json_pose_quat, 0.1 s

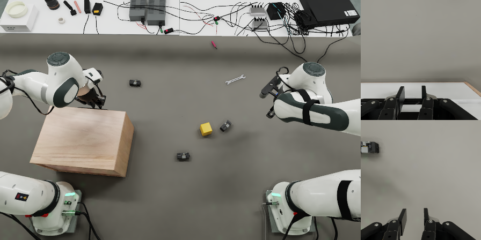R 371 -460 152, 0 0 -100, 72 -70 0, 31. L 405 371 157, 1 -1 -100, -8 -100 1, 30. Camera -54 -17 1074, 39 -1 -92, 0 -100 1
{"right": {"position": [0.371, -0.460, 0.152], "rotation": [0.002, 0.921, 0.389, -0.001], "gripper": 0.031}, "left": {"position": [0.405, 0.371, 0.157], "rotation": [0.003, 0.999, -0.038, 0.005], "gripper": 0.030}}

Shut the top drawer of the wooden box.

{"left": {"position": [0.434, 0.369, 0.184], "rotation": [0.001, 0.999, -0.039, 0.000], "gripper": 0.031}}
